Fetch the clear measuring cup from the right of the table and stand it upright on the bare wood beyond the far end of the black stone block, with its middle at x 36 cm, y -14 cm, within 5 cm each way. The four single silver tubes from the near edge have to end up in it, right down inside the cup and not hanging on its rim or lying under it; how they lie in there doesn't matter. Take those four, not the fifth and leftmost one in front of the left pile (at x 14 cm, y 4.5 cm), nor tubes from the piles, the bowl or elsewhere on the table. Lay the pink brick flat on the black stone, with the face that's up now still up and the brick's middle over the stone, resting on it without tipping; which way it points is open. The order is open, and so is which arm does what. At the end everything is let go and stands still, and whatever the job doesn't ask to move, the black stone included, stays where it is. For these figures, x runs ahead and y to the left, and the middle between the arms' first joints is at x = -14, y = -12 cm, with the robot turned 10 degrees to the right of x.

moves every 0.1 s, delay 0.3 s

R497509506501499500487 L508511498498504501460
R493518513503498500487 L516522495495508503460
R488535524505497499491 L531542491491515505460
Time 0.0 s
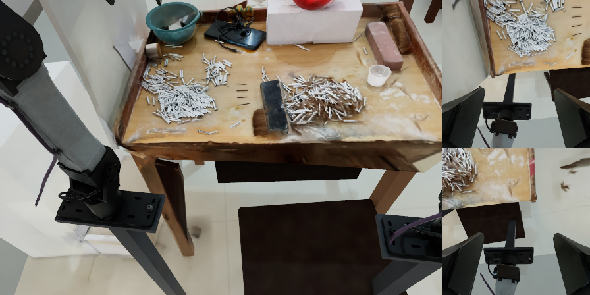C551 R608566370506590543599501483087 L456565391506589545599501485087

R482541534510496498500 L542553489489521507473
R480543542514497497500 L549562489488524507479
R482541549517498496500 L550564492488525507492
R485539553519499496500 L551565492488525507500
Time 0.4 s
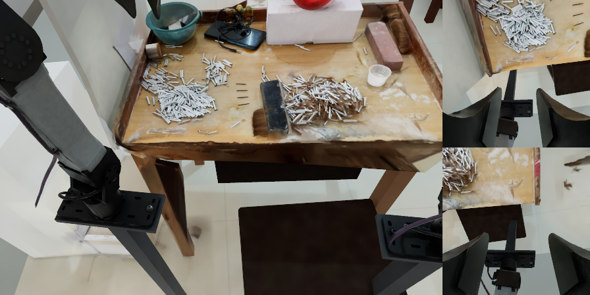C551 R604579374502592540599503487074 L463575388506593536596504473031

R485539555520499496500 L552564491488525506500
R485539557520499497500 L552565489487526506500
R484541558519498497500 L551566488486526506500
R486542558517498498500 L547564487486525506500
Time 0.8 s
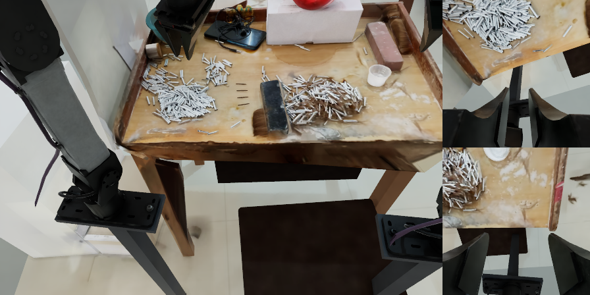C551 R597598384501588547600502493074 L479596385504598520585507449024

R487542555515498498500 L543562486486524506500
R491532549513500498500 L532551489490517503500
R494523544511501498500 L524541493494511500500
R498513535510502499500 L515526498498506498500
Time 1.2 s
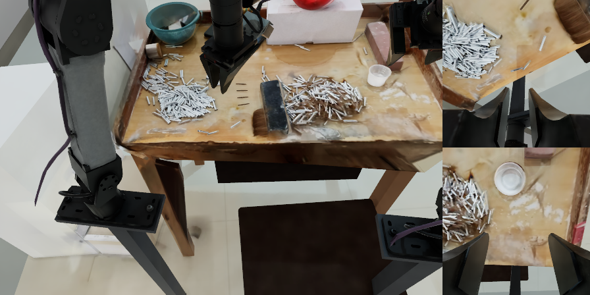C551 R592615397500583555600501498074 L494618382499600505569504428024

R500509526507502499500 L508521497498503498500
R500503518506502500500 L501517494497503501500
R500501512504501500500 L498514491496502502500
R500499508503501500500 L497510491496502502500
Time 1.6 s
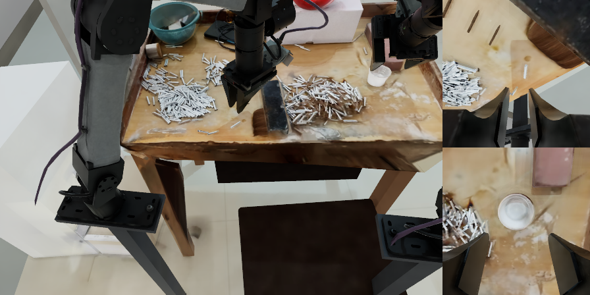C551 R590622406501580560600500498074 L500627382500600503564502423024

R499500506 L496508490495502502500
R499500505 L496507490495502503500
R499500505 L496506490495502503500
R499501504 L495506491496502503500
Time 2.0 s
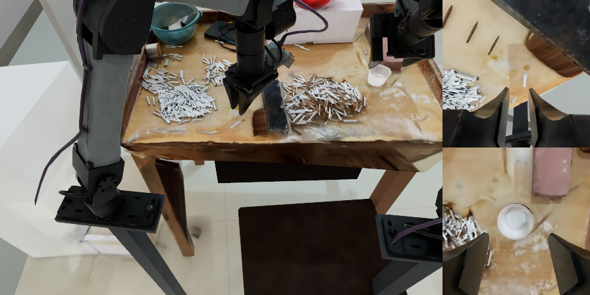C551 R590622408501578562600500498074 L501629383502600504563502423024

R499500503 L495504492496501503500
R499499502 L495502494497501502500
L496500496
L496499497
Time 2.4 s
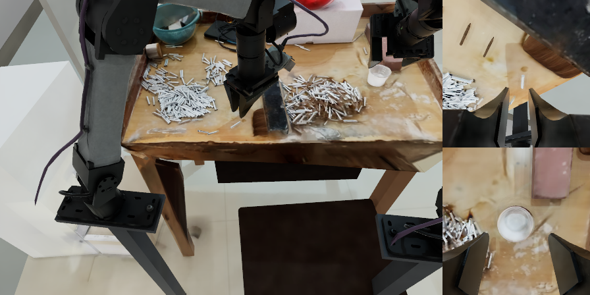C551 R590623409501578563600501497074 L501631381501600501562500422024

L496499497
L497499498
L498499499
hold
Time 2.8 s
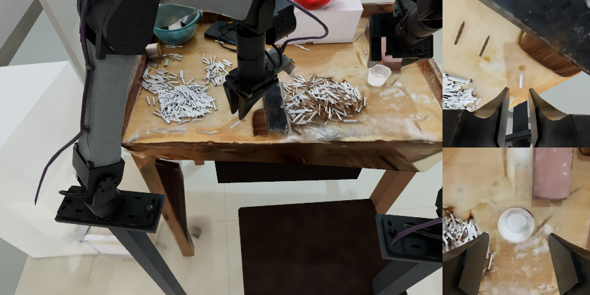C551 R590623409501578563600500497074 L501631381500600500562500421024

hold
hold
hold
R500505503 L500504499
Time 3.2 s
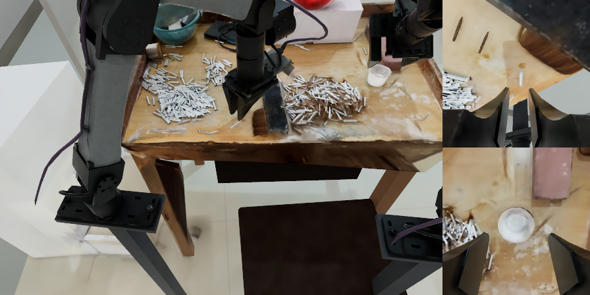C551 R590623409501578563600500497074 L500631380499600499562500421024

R499510506 L499509496
R498518508 L499512496
R498522508 L503511499
R498522506 L509507504504500496500
R499520504 L511503507504500496500
R500518500 L511502507504500496500
R500516498 L510501507504500496500
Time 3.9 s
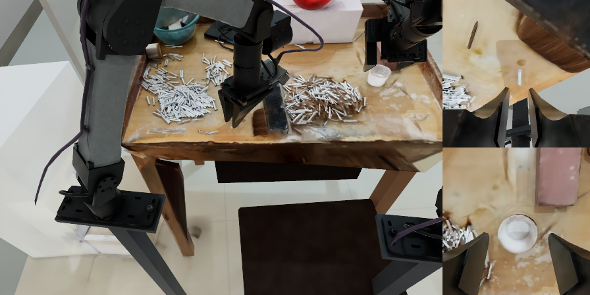C551 R589628412501578563600500498074 L497635377496600496561499421024

R500513496 L510505507504500496500
R500510495 L510509507504500496500
R500509494 L508510506503500497500
R500509493 L506511505502499498500
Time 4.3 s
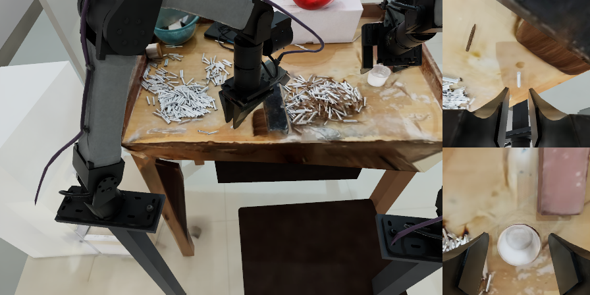C551 R589631414501577564600500497074 L498635377497600497561499421024

R500510492 L505509505
R500510492 L505506504
R500508493 L504504504
R500505497 L504504504
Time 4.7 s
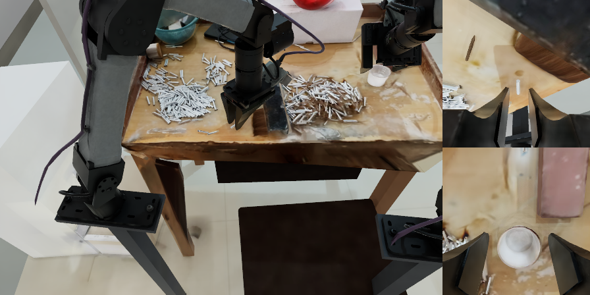C551 R589631414501576565600500497074 L499637378498600498561500421024

R500502499 L504504504
L504504504
L504504504
L504504504
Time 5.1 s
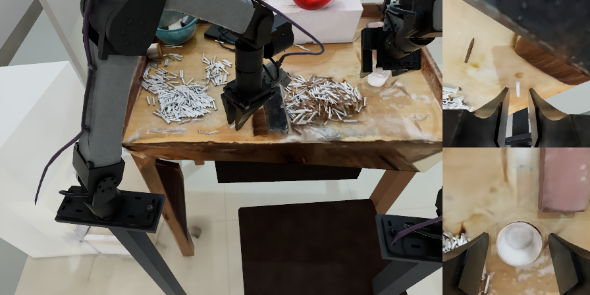C551 R589633412501577563600500497074 L499637378498600498561500421024

L504504504
R500500500500499500460 L504504504502499498476
R500500500500499500460 L504504504502499498476
R500500500500499500460 L504504504502499498488
R500500499500499500460 L503504506503500499500
R500500499500499500460 L502504506503500499500
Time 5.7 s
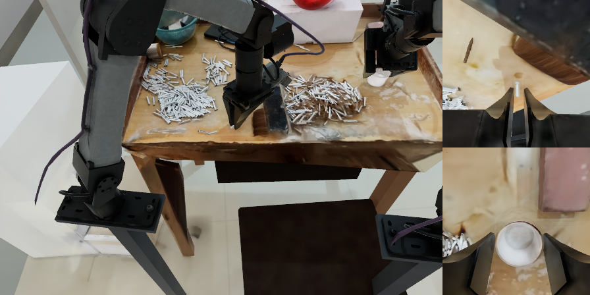C551 R589633412502577563600500497051 L499637377499600497561498421003

R500500499500499500460 L502503506503500499500
L502503505503500499498
L503504505
L503504505
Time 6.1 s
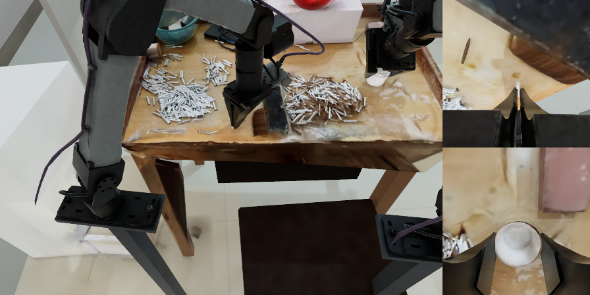C551 R589633412502577564600500497051 L499637377499600497561498421003

L503504505
L502503505
L502504505
L502504505
L502504505
R500487499 L502488505
R500474499 L502473505
R500475499 L503474506503499499498
R500475500 L503475506503500499498
R500477504 L502479505503500499498
R500477506503500500490 L501481504503500499498
R498463509504500500490 L501471506508497494498
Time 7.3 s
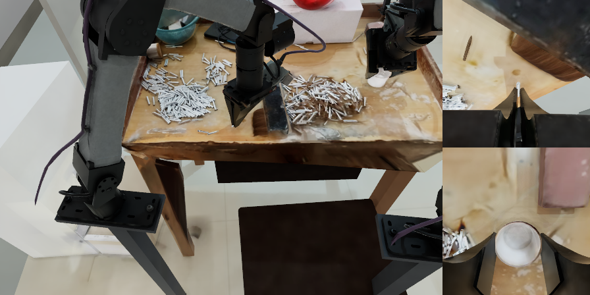C551 R589633411501579561600500498051 L500636378499600496561498421003

R495448511505500500490 L501460507514494489498
R473447518505497500490 L494456510518492485498
R451457519503492500490 L487462514520490484498
R433478519500489500490 L483475520521489484498
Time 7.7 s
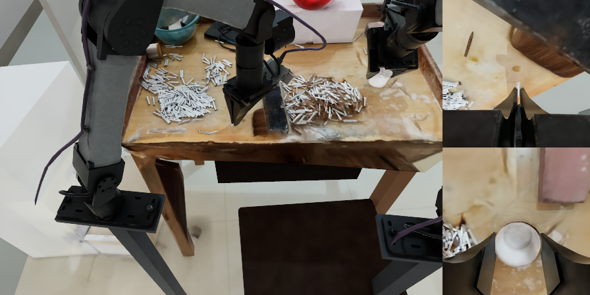C551 R589630410501580560600500498051 L499633377500600498561498421003

R430494517498489500490 L480485526521488484498
R434507518496491500490 L478489530522487483498
R436513519495491499490 L480488533524487481498
R435510521496491499490 L485487533523489481498
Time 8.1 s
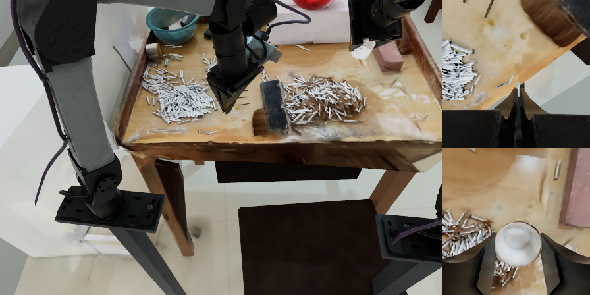C551 R570614419491574566599500513051 L492622376513598514566501425003

R433506523498491500490 L489486533523490482498
R433507523498490500490 L495486531520493485498
R434511522497490499490 L498487528517494488498
R434518520496490499490 L503487525514496491498
